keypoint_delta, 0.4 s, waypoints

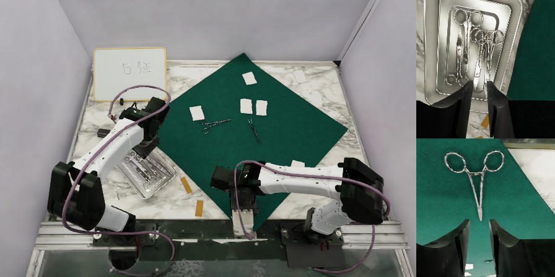R 113 891 290, 0 100 0, -100 0 -2, 28. L -207 835 424, -38 89 27, 59 1 80, 22. Camera 946, 1 87 49, 100 -1 0

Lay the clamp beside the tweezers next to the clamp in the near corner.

R504506497510500499501502496 L499502499498500496503500504
